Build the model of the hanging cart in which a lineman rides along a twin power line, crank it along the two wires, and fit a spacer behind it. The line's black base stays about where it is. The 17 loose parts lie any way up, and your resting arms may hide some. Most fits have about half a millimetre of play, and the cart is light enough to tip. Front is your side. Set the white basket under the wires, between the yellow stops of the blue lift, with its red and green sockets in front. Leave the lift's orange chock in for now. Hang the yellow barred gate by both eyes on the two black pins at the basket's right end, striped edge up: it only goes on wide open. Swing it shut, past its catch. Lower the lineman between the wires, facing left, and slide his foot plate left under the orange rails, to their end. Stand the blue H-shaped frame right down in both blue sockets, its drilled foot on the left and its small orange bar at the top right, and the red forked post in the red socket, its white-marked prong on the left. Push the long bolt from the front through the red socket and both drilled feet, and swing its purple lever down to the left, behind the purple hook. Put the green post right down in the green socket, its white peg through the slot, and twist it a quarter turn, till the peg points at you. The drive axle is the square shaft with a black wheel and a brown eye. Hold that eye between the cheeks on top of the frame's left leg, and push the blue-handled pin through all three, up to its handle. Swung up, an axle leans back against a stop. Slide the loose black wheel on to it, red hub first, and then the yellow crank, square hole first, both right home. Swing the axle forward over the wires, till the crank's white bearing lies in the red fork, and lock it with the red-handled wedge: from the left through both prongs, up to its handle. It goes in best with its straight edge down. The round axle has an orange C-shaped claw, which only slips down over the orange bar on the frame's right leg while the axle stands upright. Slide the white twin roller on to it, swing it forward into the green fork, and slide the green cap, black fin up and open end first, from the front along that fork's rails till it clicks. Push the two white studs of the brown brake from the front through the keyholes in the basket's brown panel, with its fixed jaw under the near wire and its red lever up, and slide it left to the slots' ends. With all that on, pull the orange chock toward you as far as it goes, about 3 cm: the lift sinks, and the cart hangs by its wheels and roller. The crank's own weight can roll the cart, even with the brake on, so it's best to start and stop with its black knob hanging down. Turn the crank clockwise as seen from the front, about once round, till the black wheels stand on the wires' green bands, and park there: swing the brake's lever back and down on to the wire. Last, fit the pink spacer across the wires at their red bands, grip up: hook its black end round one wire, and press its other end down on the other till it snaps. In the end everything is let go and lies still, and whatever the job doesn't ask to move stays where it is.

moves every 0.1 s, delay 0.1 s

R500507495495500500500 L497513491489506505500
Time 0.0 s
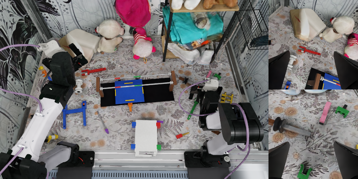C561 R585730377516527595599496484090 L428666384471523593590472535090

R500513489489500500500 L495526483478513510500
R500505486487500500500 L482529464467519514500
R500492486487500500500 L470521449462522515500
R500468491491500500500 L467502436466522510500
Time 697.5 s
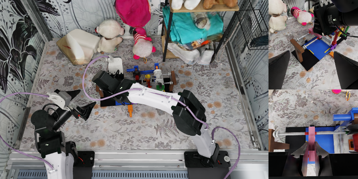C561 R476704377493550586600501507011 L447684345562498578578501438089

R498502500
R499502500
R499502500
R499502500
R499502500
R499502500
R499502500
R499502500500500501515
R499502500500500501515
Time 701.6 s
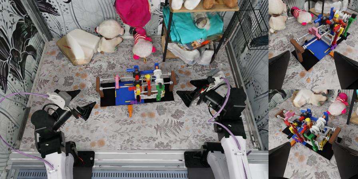C561 R550680349431501573572511568089 L447684345562498578578501438089

R504522485511492493500
R500513492505494496500
R498506495503495497500
R496502497502495498500
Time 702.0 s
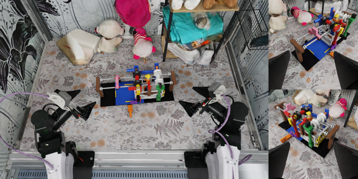C561 R552685346429498571571503571089 L447684345562498578578501438089

R497501497502495498500
R497502498501496498500
R497503497500496498500
R498504498499496499500
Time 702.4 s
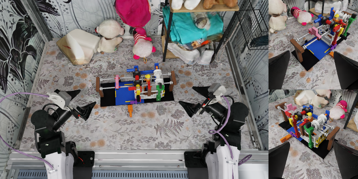C561 R551685345428497569569500572089 L447684345562498578578501438089

R498504499499497499500
R499503500
hold
hold
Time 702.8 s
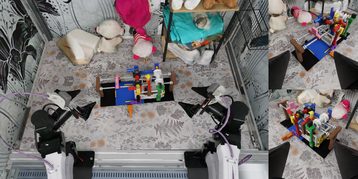C561 R551686345426499567567500574089 L447684345562498578578501438089

hold
hold
hold
hold
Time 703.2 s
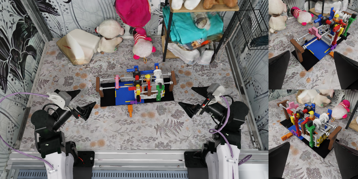C561 R551686345426499567567499574089 L447684345562498578578501438089

hold
hold
hold
hold
